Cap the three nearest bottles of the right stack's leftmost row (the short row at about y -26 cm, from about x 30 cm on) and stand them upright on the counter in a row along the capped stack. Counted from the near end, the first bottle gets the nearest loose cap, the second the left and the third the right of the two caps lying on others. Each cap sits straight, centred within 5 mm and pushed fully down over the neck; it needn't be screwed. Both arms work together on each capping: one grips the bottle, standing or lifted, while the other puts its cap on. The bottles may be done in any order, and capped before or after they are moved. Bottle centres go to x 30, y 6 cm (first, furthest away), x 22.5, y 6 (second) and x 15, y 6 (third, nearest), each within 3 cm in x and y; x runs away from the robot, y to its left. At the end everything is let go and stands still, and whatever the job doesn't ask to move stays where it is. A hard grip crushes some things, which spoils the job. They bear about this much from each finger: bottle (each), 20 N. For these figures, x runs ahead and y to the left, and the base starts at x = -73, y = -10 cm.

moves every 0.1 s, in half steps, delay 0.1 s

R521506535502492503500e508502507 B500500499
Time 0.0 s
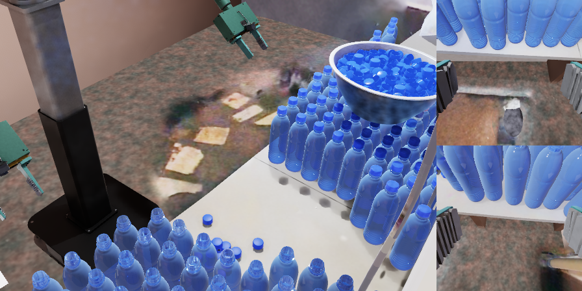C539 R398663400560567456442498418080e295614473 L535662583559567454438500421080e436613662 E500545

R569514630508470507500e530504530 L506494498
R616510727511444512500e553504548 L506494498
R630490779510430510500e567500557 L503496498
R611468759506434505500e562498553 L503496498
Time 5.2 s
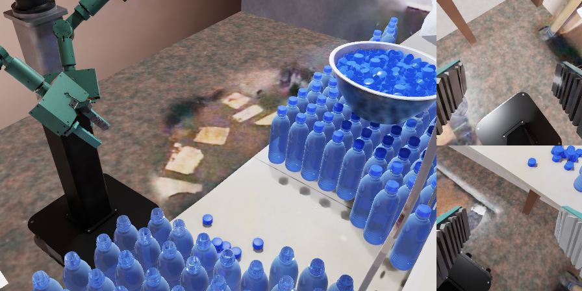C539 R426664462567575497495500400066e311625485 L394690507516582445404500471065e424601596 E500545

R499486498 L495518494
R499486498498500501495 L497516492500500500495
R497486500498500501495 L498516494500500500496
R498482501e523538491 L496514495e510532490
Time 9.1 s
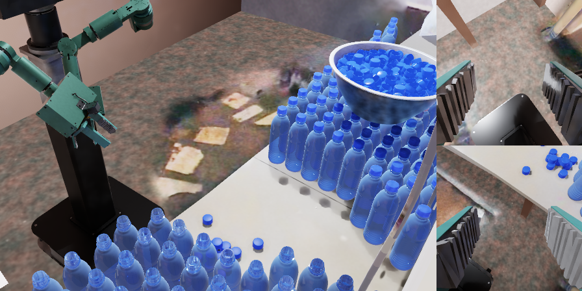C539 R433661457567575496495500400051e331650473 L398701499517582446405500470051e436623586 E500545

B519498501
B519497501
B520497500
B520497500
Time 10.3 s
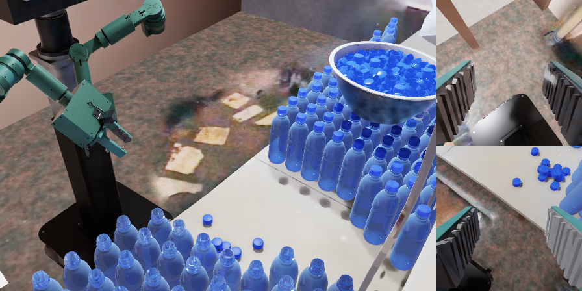C539 R445661448567575496495500400051e343650464 L410701489517582446405500470051e448623576 E500545

B519497501
B520497501
B520498501
B520498501
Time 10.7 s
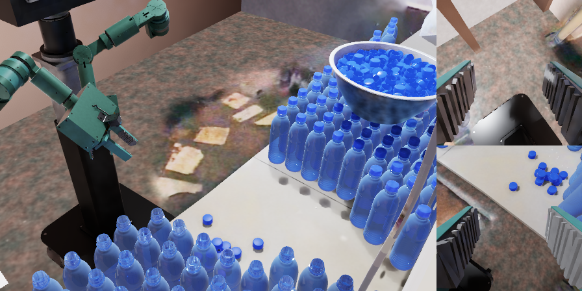C539 R448661445567575496495500400051e347650461 L414701486517582446405500470051e451623573 E500545

B519498501
B519498501
B519498500
B519498500
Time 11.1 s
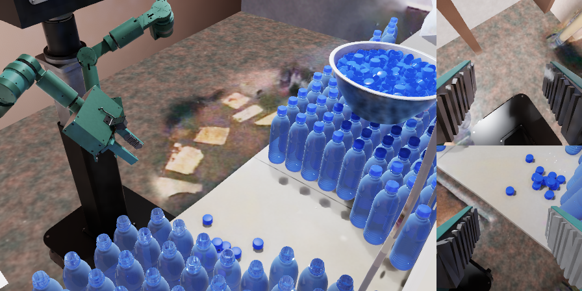C539 R452661442567575496495500400051e351650458 L417701483517582446405500470051e455623570 E500545

B519498501
B519497501
B519497501
B519497501
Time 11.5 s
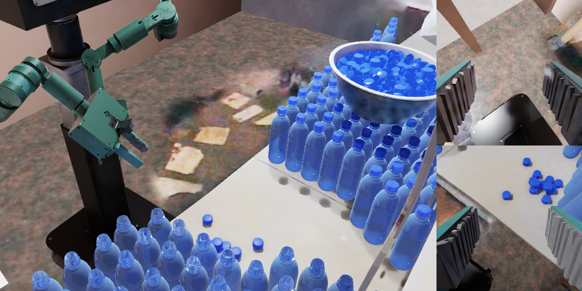C539 R457661439567575496495500400051e355650454 L422701480517582446405500470051e459623567 E500545

B520498501
B520498501
B520498501
B519498500
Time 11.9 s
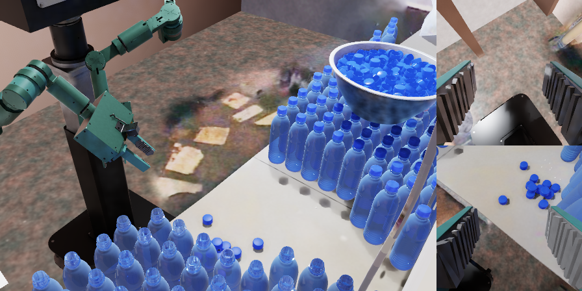C539 R460661436567575497495500400051e358650451 L425701477517582446405500470051e463623564 E500545

B519498500
B519498501
B519498501
B519497501
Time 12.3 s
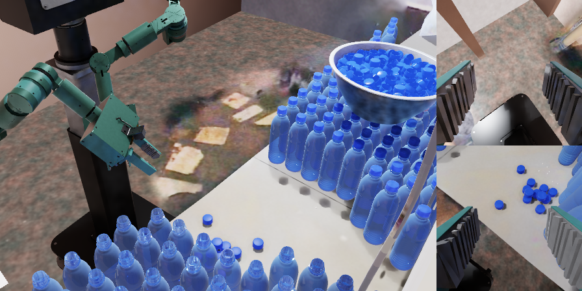C539 R465661432567575497495500400051e363650448 L430701474517582446405500470051e467623561 E500545

B519497501
B519497501
B519498501
B520498501
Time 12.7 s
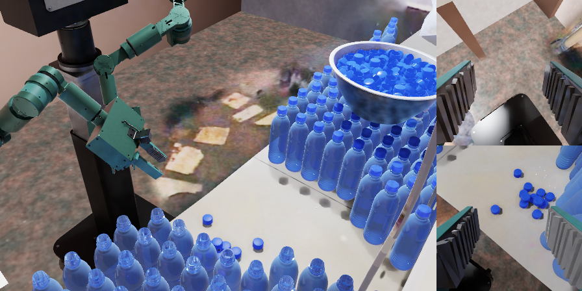C539 R469661429567575497495500400051e367650444 L434701470517582446405500469051e471623557 E500545

B520498501
B520498500
B519498500
B519498501
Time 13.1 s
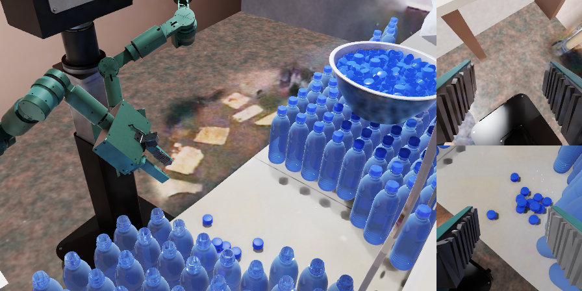C539 R473661426567575497495500400051e371650441 L438701467517582446405500469051e475623554 E500545

B519497501
B519497501
B519497501
B519498501
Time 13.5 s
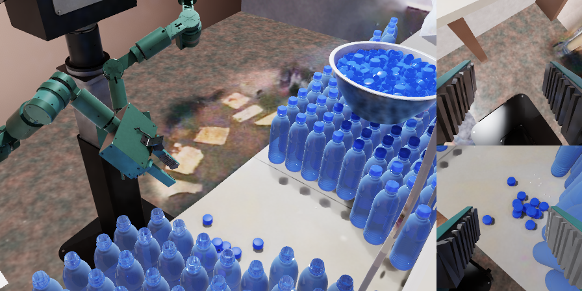C539 R477661423567575497495500400051e375650438 L442701464517582446405500469051e479623551 E500545

B519498501
B519498501
B520498501
B520498501
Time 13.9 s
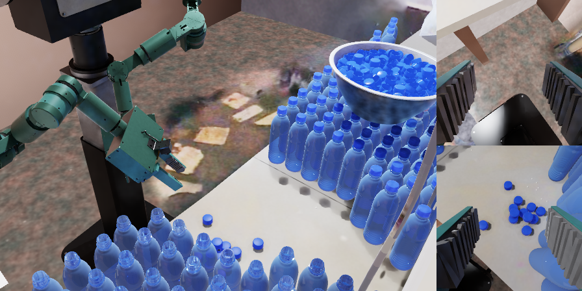C539 R481661420567575497496500400051e379650435 L446701461518582446405500469051e483623548 E500545

B520498501
B519497501
B519497500
B519497500
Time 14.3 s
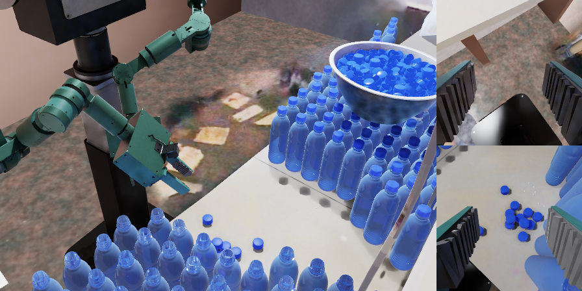C539 R485661417567575497496500400051e383650432 L450701458518582446405500469051e487623545 E500545

B519498501
B519498501
B519498501
B519498501
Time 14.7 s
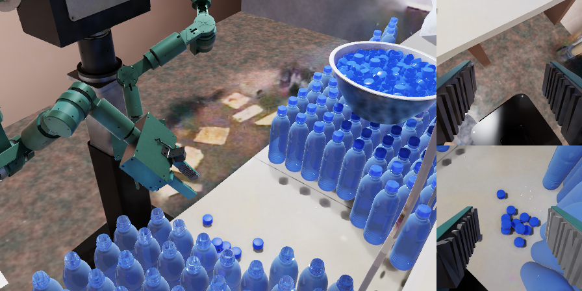C539 R489661414567575497496500400051e387650428 L454701455518582446405500469051e490623542 E500545

B519498501
B520498501
B520498501
B520497501
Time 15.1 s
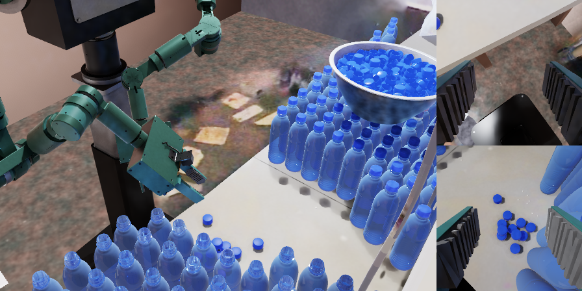C539 R493661411567575497496500400051e391650425 L458701452518582446405500469051e494623539 E500545

B519497500
B519497500
B519498501
B519498501
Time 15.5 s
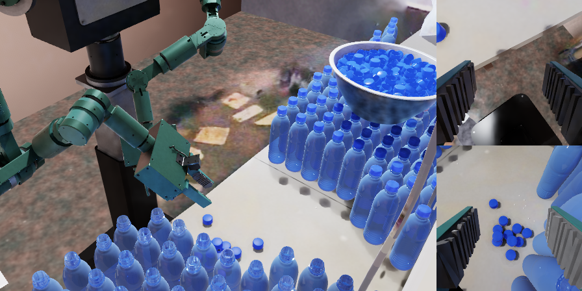C539 R497661407567575497496500400051e395650422 L462701448518582446405500469051e498623536 E500545

B519498501
B519498501
B519498501
B519498501
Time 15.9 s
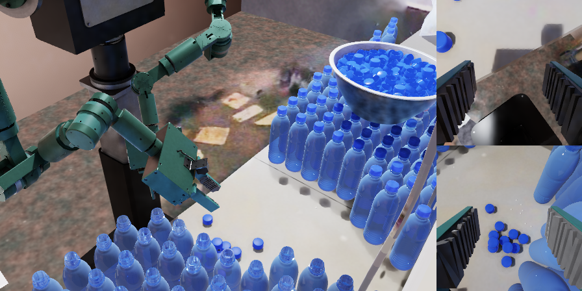C539 R501661405567575497496500400051e399650419 L466701445518582446405500469051e502623533 E500545

B519498501
B520497500
B520497500
B520497501
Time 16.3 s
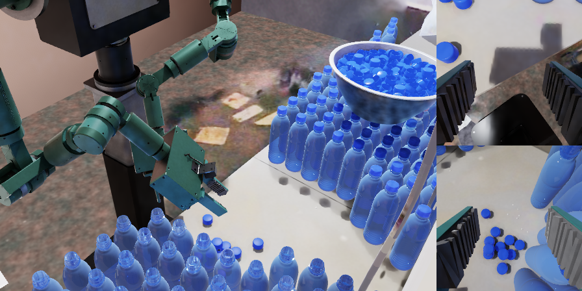C539 R505661401567575497496500400051e403650416 L470701442518582446405500469051e506623530 E500545

B519498501
B519498501
B519498501
B519498501
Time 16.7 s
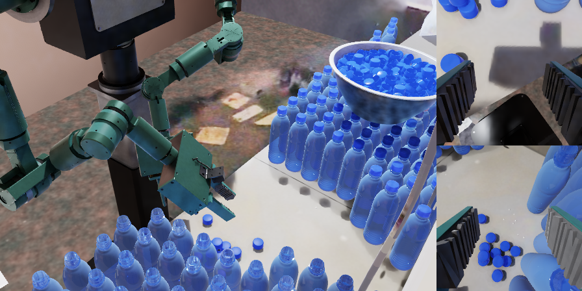C539 R509661398567575497496500400051e407650412 L474701439518582446405500468051e510623527 E500545

B519498501
B519498501
B519497501
B519497501
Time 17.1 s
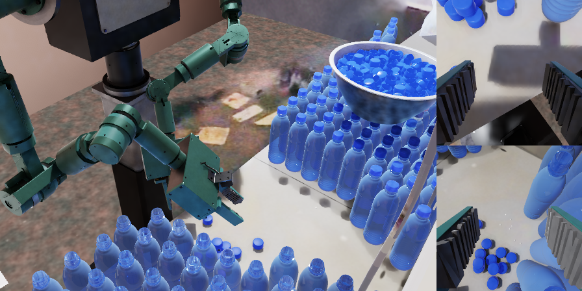C539 R513661395567575497497500400051e411650409 L478701436518582446405500468051e514623524 E500545

B519497500
B520498500
B520498501
B520498501
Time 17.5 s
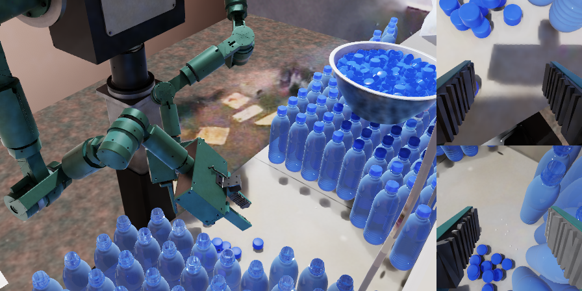C539 R517661392567575498497500400051e415650406 L482701433518582446405500468051e518623520 E500545

B519498501
B519498501
B519498501
B519497501
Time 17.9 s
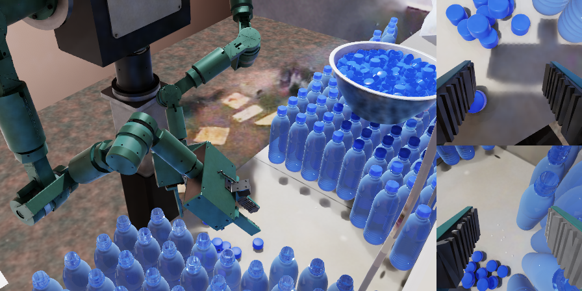C539 R521661389567575498497500400051e420650403 L486701430518582446405500468051e522623517 E500545

B519497500
B519497500
B519498501
B519498501
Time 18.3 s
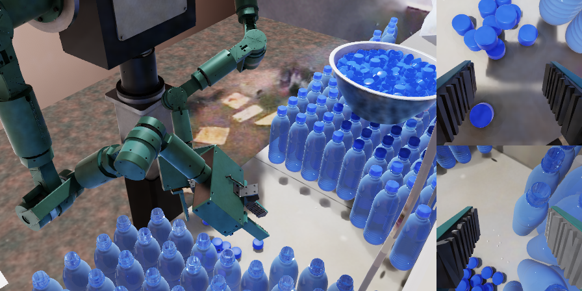C539 R525661386567575498497500400051e423650400 L489701427518582446405500468051e525623515 E500545

B520498501
B520498501
B520498500
B519498500
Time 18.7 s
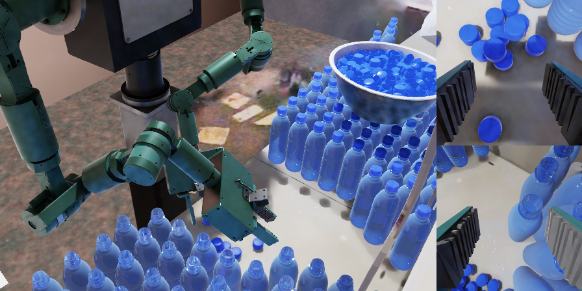C539 R530661383567575498497500400051e428650397 L494701424518582446405500468051e530623511 E500545

B519498501
B519497501
B519497501
B514498501
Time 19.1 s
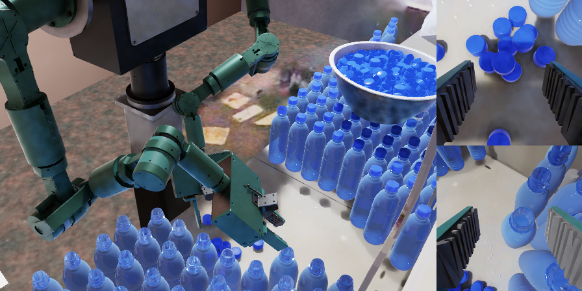C539 R534661380567575498497500400051e431650394 L498701421518582446405500468051e533623509 E500545

B509498500
hold
hold
hold
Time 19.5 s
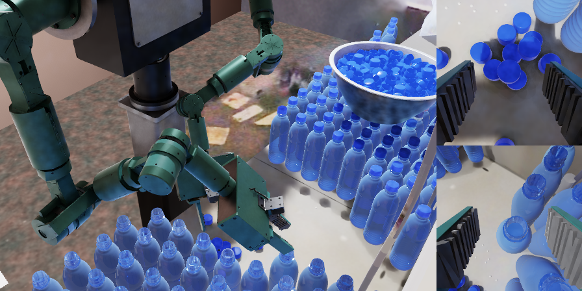C539 R536661378567575498497500400051e434650392 L500701419518582446405500468051e536623507 E500545

hold
L500506507500506500500e512508506
L498522528499522498500e541526527
L496534557495538496500e569546554
L491536582492546499500e588554577
L484524596491548501500e589552589
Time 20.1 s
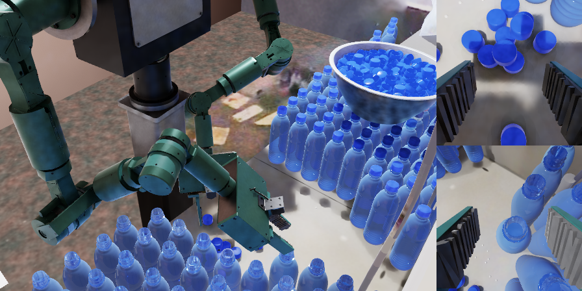C539 R536661378567575498497500400051e434650392 L498704427507580441401500488051e545628514 E500545

L484510592491540501500e574540585
L490502563494524502500e546524558
L498500526497508500500e519510523
L501502504
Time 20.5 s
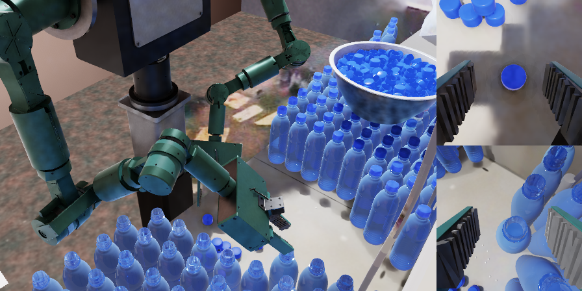C539 R536661378567575498497500400051e434650392 L496706442493577437401500511051e558636528 E500545

hold
hold
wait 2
R503510498500500500495 L498508494500498500495
R508520494500500500495 L494516487501494502495
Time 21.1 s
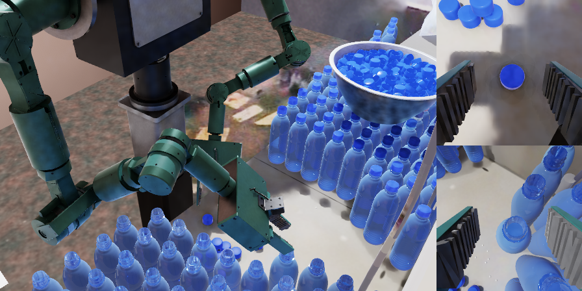C539 R536661378567574498497500400050e434650392 L495706442493577436401500512050e558636529 E500545

R511524495500500500494 L494520487501492502500
R509526496500500500495 L495522489500492500500
R505528497 L496522491500492500500
R503528498 L495522493498492501500
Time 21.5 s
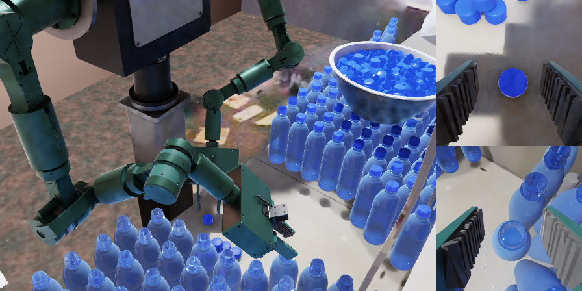C539 R538666377567574498497500400044e432650392 L495710439496577436400500506047e553637528 E500545

R503522500 L498520497
R501518502 L497516500
R498516501500500500495e489502491 L498512501500500500495
R498516501500500500495e489502488 L498512501500500500495
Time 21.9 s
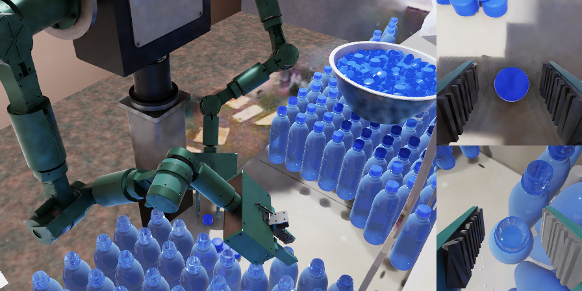C539 R538670377567574498497500400042e430651392 L495714439498577436400500503046e550638529 E500545

R499510498500500500494 L500508500500500500494
R500504500500500500494 L499502498500500500494
R500500500500500500494 L500502500500500500494
R500500500500500500494 L500502500500500500494
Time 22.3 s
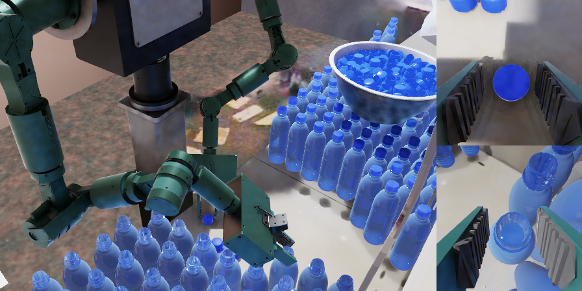C539 R538671377567574498497499400036e429651391 L494715439498577436400500503039e550639529 E500545

R500502500500500500494 L500500500500500500494
R500502500500500500494 L500500500500500500494
R500500500500500500494 L500502500500500500494
R500500500500500500494 L500502500500500500494
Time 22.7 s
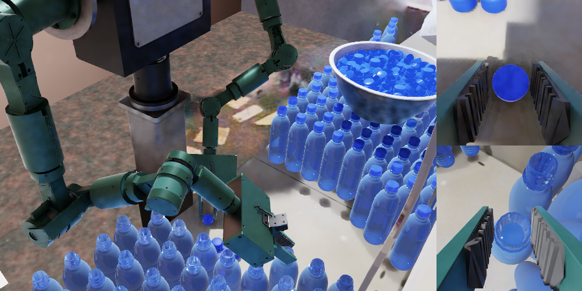C539 R538671377567574498497499400027e429651391 L494715439498577436400500503032e550639529 E500545

L500500500500500500495
L500500500500500500495
L500502500500500500507
hold
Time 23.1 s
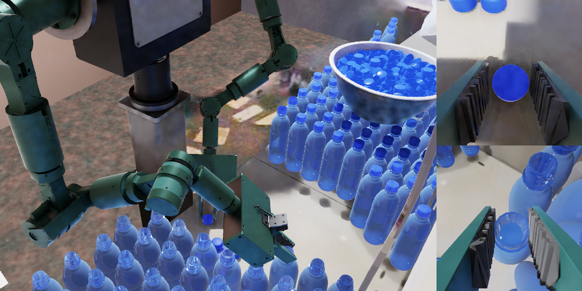C539 R538671377567574498497499400024e429651391 L494715439498577436400500503031e550639529 E500545

hold
hold
R500502500500500500495
R500502500500500500507
hold
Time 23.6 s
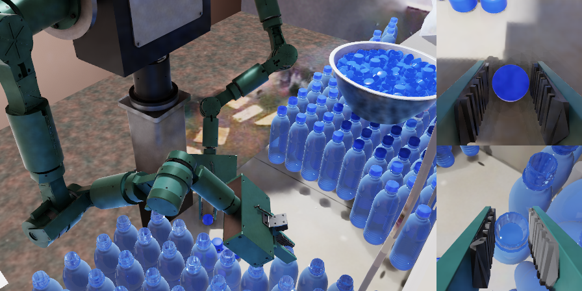C539 R538671377567574498497499400024e429651391 L494715439498577436400500503031e550639529 E500545

hold
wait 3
R500494500 L500492500
R500486500 L500484500
R501480502 L502478499
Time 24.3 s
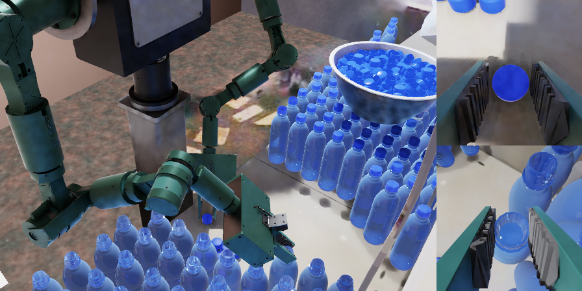C539 R538671377567574498497499400024e429651391 L494714439497577436400500504031e550638529 E500545

R502476503 L502476499
R503474505 L503476498
R503474508 L505476497
R504476512 L507476495
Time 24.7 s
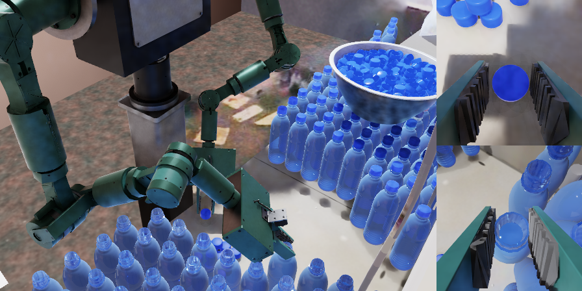C539 R537668377566575497497499400024e432650390 L493709439497576436400499504031e551637527 E500545

R505478514 L507476495
R506480515 L510478493
R507480517 L513480491
R505488511e509498491 L510488493
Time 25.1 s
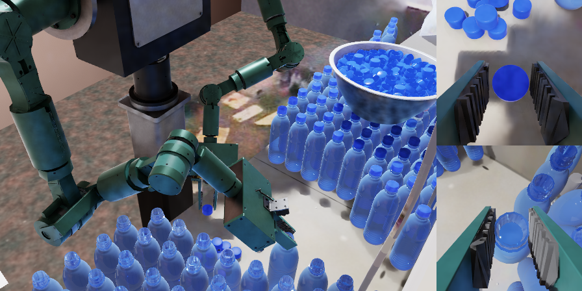C539 R538663380566575497497499400024e435649391 L495704437497576436400499504031e554636526 E500545

R502496503e501500484 L507494495
L507496495
L507496495
L507496495
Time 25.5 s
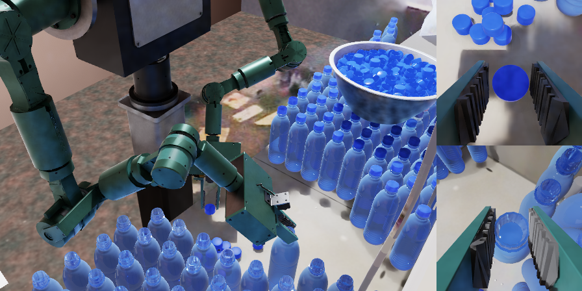C539 R539662382566575498497500400024e436649391 L496702436497576436400499504031e555635525 E500545

L505496494
L504498495
hold
Re499500488
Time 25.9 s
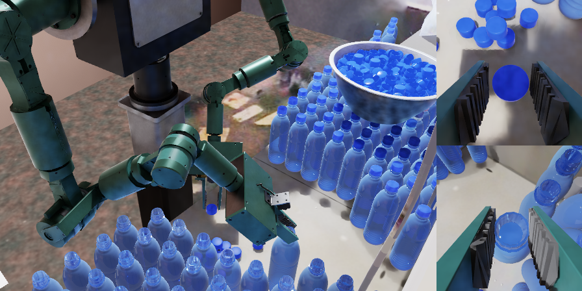C539 R539662382566575498497500400024e436649390 L497702436497576436400500504031e556634525 E500545

Re500500490
hold
hold
hold
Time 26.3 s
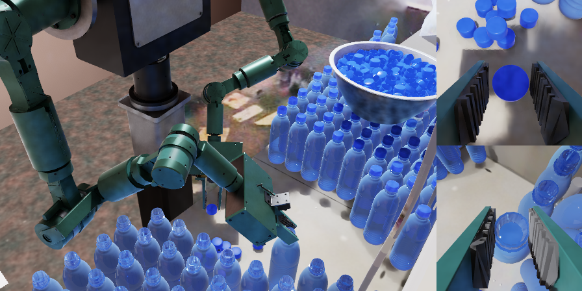C539 R539662382566575498497499400024e435649389 L497702436497576436400500504031e556635525 E500545

hold
L501494504e502504503
L501476512500498503500e504512519
L508452521499494506500e503524539
L523432533499488508500e501534560
L550418540497484507500e500540576
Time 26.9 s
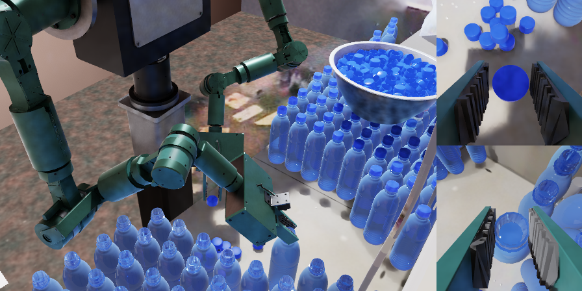C539 R539662382566575498497499400024e435649389 L498696438497576435400498502031e556637529 E500545

L583412552496478505500e497542590
L616412565498474504500e496540598
L641422582500470500500e492534601
L653434600503468498500e490528600
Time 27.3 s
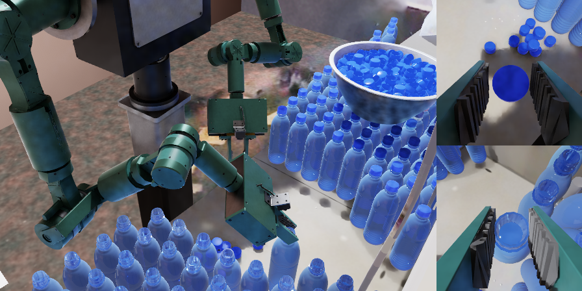C539 R539662382566575498497499400024e435649389 L518675450505575434401494485031e556645549 E500545

L649448608507470495500e487520592
L631462606507472495500e487514580
L598474590505478497500e492508562
L557486557503486498500e495504538
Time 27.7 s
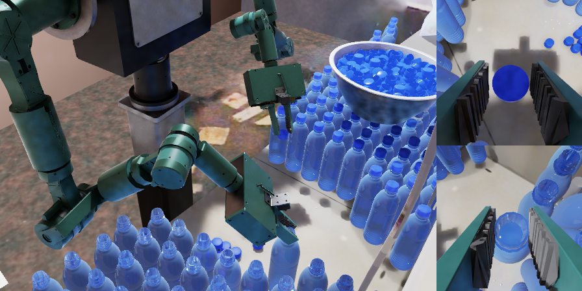C539 R539662382566575498497499400024e435649389 L547664471521576439406498465031e554649566 E500545

L522496524e496502512
L503502505
hold
hold
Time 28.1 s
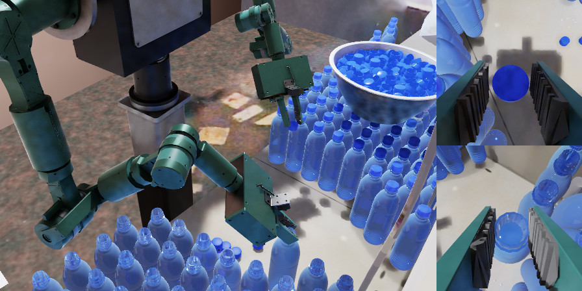C539 R539662382566575498497499400024e436649389 L552663476524577441408499461031e553650570 E500545

hold
R507500507503500500500e507498503
R526504526506498501500e519494506
R550506550509498499500e534490510
R570506575512496499500e548482515
R585506599513492501500e563474520
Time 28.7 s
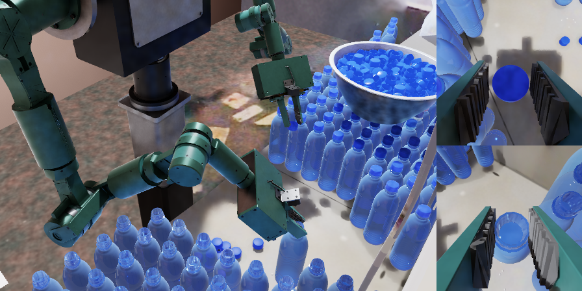C539 R546664388566575502498504400024e440647390 L552663476524577441408499461031e553650570 E500545

R592504616510490500500e571468524
R590502632506488501500e574462526
R583500639503486500500e574456526
R574498636499486498500e570452527
